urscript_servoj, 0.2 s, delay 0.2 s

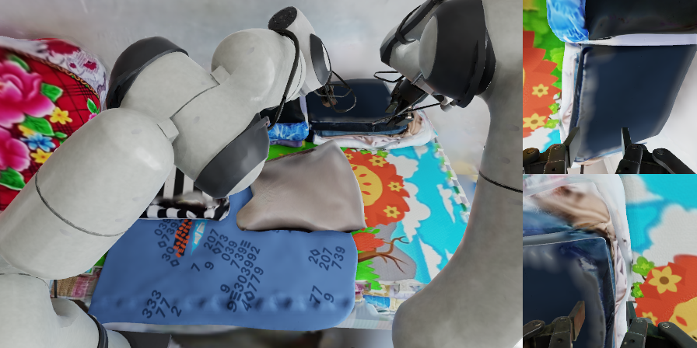R joints 8 29 -17 -107 38 145 54, 699 -371 142, 28 17 -94, -96 1 -28, 48. L joints -60 51 36 -77 -67 149 -90, 719 -185 198, 43 -44 -79, 90 21 37, 48. Camera -141 -28 772, 68 4 -74, 6 -100 1
servoj([0.1465, 0.5004, -0.3030, -1.8736, 0.6571, 2.5286, 0.9387]) # right
rq_move(115) # right
servoj([-1.0402, 0.8985, 0.6301, -1.3494, -1.1611, 2.5960, -1.5646]) # left
rq_move(117) # left

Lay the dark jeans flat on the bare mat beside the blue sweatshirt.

servoj([0.1280, 0.5033, -0.3042, -1.8503, 0.6625, 2.5046, 0.9271]) # right
rq_move(116) # right
servoj([-1.0191, 0.9770, 0.6311, -1.2817, -1.1389, 2.5547, -1.6265]) # left
